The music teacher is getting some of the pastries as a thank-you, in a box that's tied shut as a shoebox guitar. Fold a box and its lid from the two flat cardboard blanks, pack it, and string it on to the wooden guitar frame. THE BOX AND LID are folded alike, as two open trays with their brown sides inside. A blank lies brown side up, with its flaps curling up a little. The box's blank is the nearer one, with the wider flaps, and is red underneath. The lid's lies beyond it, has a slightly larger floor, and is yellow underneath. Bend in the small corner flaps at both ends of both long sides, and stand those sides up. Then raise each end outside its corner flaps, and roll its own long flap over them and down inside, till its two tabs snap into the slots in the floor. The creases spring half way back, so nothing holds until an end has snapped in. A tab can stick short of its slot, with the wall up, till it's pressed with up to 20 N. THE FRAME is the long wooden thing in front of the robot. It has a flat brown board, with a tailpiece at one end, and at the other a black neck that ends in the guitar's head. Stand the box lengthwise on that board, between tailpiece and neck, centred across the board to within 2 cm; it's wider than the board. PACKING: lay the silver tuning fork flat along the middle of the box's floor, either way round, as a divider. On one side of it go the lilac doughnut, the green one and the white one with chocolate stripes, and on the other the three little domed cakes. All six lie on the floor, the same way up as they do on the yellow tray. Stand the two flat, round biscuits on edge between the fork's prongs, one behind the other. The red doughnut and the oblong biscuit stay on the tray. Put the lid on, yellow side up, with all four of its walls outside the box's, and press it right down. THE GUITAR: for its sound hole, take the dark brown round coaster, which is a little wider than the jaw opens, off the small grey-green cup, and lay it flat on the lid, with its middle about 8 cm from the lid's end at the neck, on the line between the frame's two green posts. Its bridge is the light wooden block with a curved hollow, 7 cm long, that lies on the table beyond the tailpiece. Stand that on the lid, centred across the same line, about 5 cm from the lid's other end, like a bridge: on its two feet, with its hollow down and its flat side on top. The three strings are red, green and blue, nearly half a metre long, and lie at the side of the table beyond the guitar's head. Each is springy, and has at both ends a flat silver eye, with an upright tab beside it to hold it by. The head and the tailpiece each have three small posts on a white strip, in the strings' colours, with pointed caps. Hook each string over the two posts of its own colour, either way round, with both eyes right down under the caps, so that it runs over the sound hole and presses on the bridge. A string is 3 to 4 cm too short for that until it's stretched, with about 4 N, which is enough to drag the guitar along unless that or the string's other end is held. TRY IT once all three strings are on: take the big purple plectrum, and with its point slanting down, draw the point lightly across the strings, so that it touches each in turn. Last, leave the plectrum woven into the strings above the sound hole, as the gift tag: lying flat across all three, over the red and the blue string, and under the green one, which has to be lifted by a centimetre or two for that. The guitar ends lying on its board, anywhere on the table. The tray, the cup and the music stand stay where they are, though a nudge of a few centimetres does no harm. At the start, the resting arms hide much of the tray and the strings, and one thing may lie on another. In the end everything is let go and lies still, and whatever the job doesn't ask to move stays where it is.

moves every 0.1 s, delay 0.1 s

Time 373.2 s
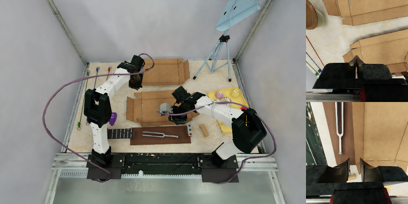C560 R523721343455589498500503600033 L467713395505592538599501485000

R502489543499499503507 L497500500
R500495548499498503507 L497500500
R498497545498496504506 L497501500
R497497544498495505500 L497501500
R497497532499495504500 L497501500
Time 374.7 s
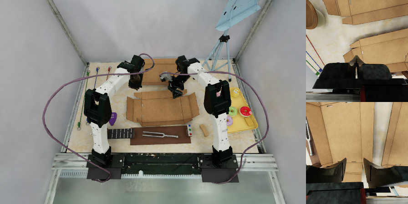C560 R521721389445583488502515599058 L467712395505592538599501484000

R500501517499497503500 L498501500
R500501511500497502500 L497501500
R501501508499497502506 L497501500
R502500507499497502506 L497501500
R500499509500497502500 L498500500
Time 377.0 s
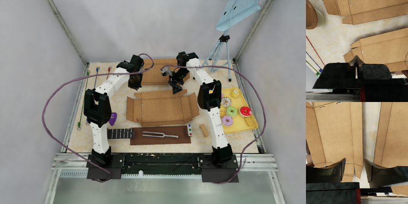C560 R522724400442580483500521598063 L466712395506593537599500483000

hold
hold
hold
hold
hold
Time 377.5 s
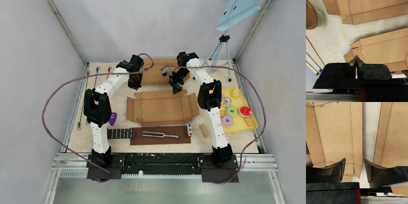C560 R522725400442580483499521598063 L466712395507593537599500483000

R499497501
R499497501
R499496501
R498500501504499500500
R497505502507498500500
R496507502510496500507
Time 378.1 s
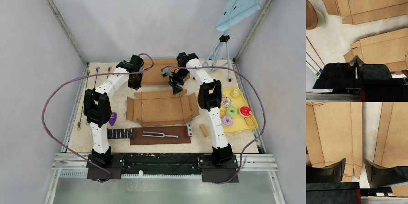C560 R522727399442579482499521598063 L466712395507593537599500483000

R494501509515496501507
R493498513516496501507
R493499513515497500500
R493501512513497500500
R494500509510498499500
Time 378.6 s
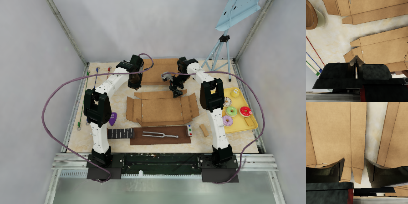C560 R522733399441579485496515599071 L466712395507593537599500483000

R495498508509498498500
R495495507508499498500
R495496505507499498500
R496496504506499498500
R496497504506499498500
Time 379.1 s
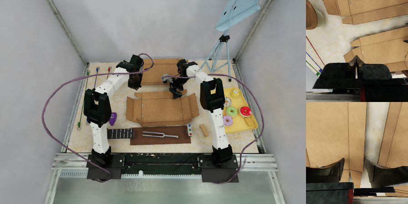C560 R522737399440579488495512599071 L466712395507593537599500483000

R496497504505499497500
R496497503505499497500
R496496503504499497500
R496496501503499497500
R497496501503499497500
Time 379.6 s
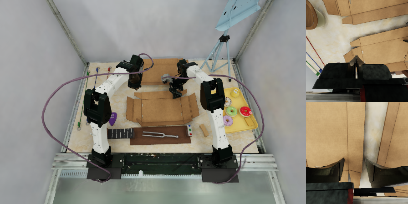C560 R522737400440579489495510599071 L466712395507593537599500483000

R497496501503499497500
R497496501503499497500
R497496501503499497500
R497496501503499497500
R497496501503499497500
R498496501502499498500
R499496501
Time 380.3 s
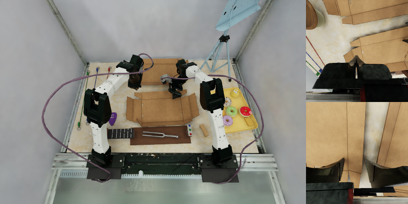C560 R521737400442581490494508599071 L466712395507593537599500483000

R501495501
R501495502
R501495502
R501495502
R501495502
R501495502
R501495502
R501493504
R501490505502501500500
R501490505
R501490504
R501493503
R500496503
R500496502
R500496501
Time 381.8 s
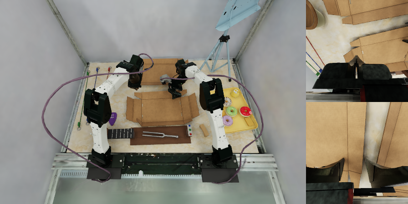C560 R521737400443581490494508600071 L466712395507593537599500483000

R500496501
R500496500
R500496500
R500496500
R500496500
R500497500
R500497500
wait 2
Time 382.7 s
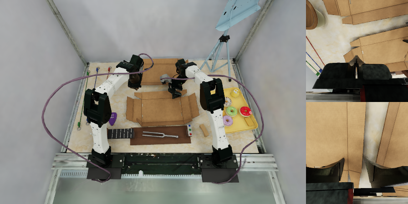C560 R521737400442581491494506600071 L466712395507593537599500483000

hold
hold
R500500499499500500487
R500501498499500500487
R500501498499500500476
R500501497499500500485
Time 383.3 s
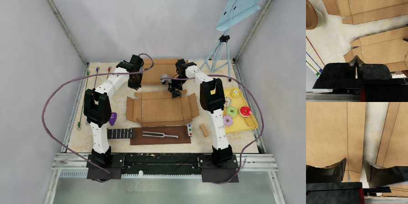C560 R521737400442581491494506600057 L466712395507593537599500483000

R500502496499500500476
R500502495500500500486
R500501496500500500490
R500502497
R499500497499500500482
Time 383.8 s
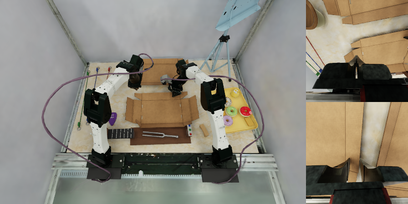C560 R521736399442581491494506600032 L466712395507593537599500483000

R499496495499500500482
R500494490499500500480
R501498485498500499490
R500497482498500499487
R499495483498500499489
